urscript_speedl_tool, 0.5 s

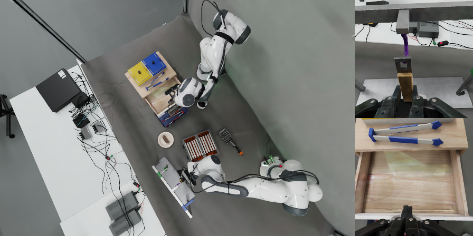R -28 1193 354, -24 92 31, 79 0 61, 0. L 36 1255 -242, -56 68 -46, -63 1 78, 18. Camera 1479, 0 99 17, 100 0 0

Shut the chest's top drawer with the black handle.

speedl(in_tool([-0.110, -0.004, 0.011, 0.01, 0.03, 0.00]), a=5) # right
rq_move(255) # right
speedl(in_tool([0.000, 0.000, 0.000, 0.00, 0.00, 0.00]), a=5) # left
rq_move(254) # left
